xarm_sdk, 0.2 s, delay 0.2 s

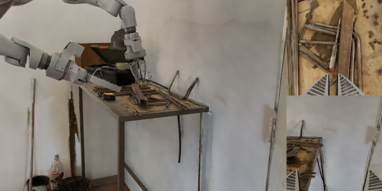R 331 -264 150, 92 0 -40, 1 -100 3, 119. L 586 73 97, 17 -14 -97, -97 17 -19, 13. Camera 8 -1307 363, 38 90 -22, 92 -39 1
right.set_servo_cartesian([330.9, -264.3, 149.7, 176.0, -66.6, 4.2])
right.set_gripper_position(841)
left.set_servo_cartesian([586.0, 73.1, 97.3, -168.7, -6.2, -101.3])
left.set_gripper_position(95)

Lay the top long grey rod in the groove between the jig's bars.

left.set_servo_cartesian([632.9, 50.9, 89.0, -164.1, -3.2, -100.5])
left.set_gripper_position(106)
